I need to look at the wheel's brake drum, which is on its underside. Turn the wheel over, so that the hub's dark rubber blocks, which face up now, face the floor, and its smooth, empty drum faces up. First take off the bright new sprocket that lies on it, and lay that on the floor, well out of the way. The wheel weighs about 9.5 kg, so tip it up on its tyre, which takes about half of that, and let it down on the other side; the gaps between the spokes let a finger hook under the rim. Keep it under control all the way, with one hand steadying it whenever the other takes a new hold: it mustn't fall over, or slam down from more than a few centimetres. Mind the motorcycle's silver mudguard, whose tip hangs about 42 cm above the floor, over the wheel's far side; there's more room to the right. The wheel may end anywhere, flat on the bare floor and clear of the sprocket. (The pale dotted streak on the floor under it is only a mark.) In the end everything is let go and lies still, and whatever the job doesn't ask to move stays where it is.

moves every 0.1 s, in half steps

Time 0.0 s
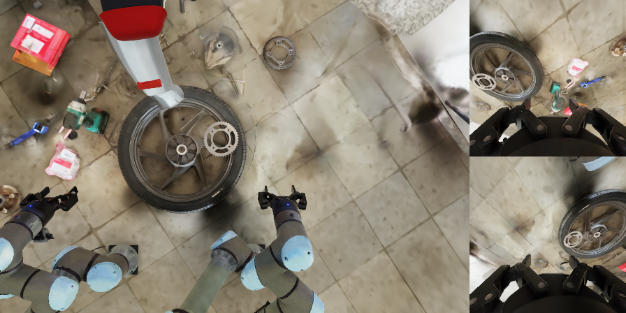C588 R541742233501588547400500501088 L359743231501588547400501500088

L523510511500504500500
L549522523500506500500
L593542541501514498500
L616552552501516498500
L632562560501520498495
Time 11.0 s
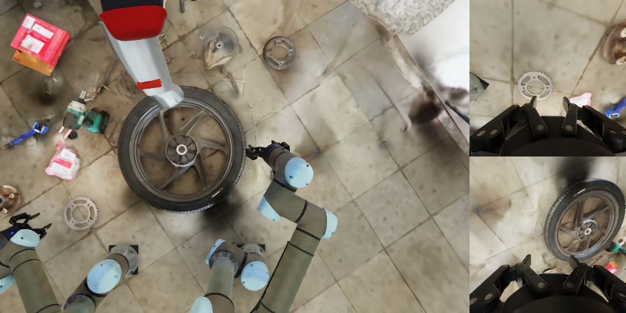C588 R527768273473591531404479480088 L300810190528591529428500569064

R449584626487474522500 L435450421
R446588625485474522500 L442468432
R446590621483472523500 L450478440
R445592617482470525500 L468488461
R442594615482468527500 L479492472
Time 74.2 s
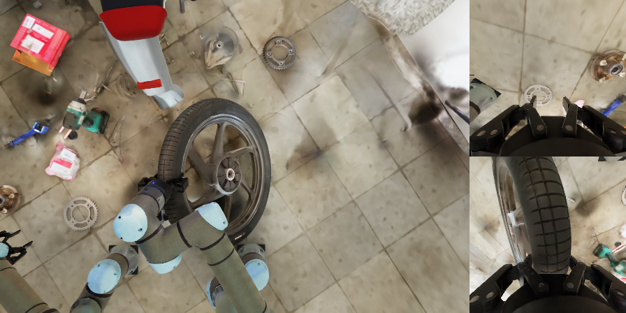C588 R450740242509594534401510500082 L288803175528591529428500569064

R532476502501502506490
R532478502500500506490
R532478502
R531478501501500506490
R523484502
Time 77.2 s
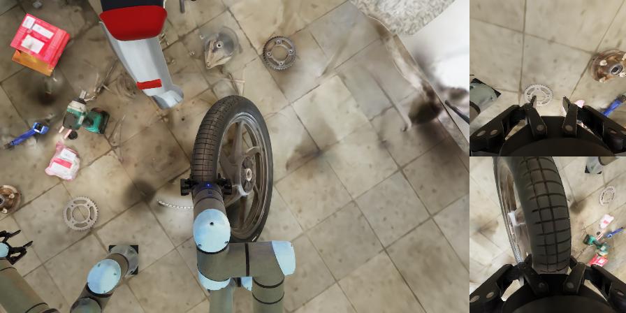C588 R480721242486593534401485500082 L288803175528591529428500569064

R529490501500500506490
R527490500
R527490500499502504490
R529490501500502506490
R532490502500502506490
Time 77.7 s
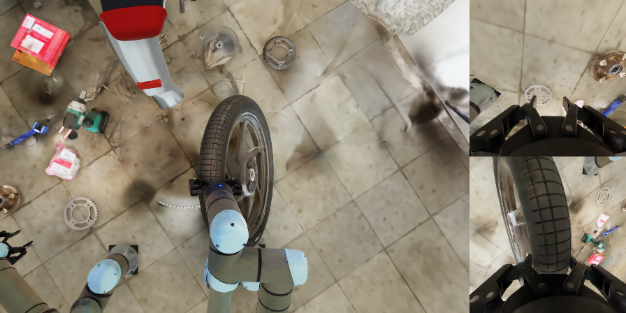C588 R486718242481592534402480500082 L288803175528591529428500569064

R529490501500500506490
R529490501
R529490501500500506490
R529490501
R531490501500500506490
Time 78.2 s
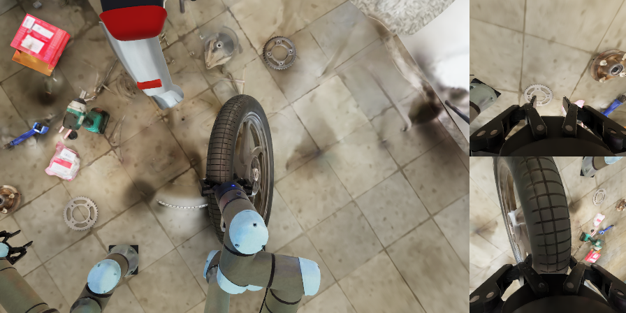C588 R492716242477591534403476500082 L288803175528591529428500569064

R531490501500500506490
R533490502500502506490
R531490501500502506490
R531490501500500506490
R533490500500500506490
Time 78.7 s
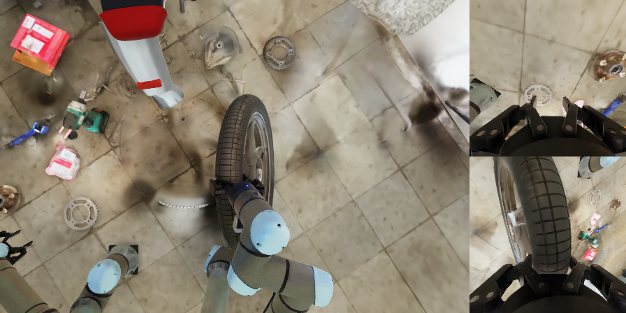C588 R499714242472590534404471500082 L288803175528591529428500569064

R532490502500500506490
R533490502500500506490
R523492502
R523494502501500504490
R526494504501502504490
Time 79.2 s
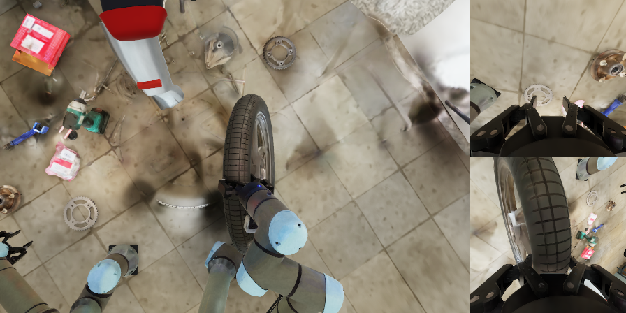C588 R505712242468589534406467500082 L288803175528591529428500569064

R533490502500502506490
R525494500
R525494502500500506490
R528494503
R534492504500500508490
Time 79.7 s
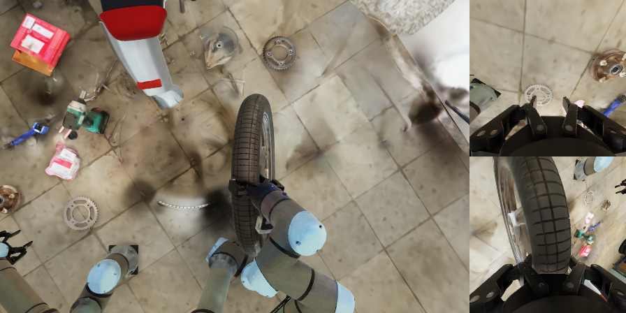C588 R511710242465587534407462500082 L288803175528591529428500569064

R523496502
R525494502500500506490
R525496502
R533494502500500506490
R525496502
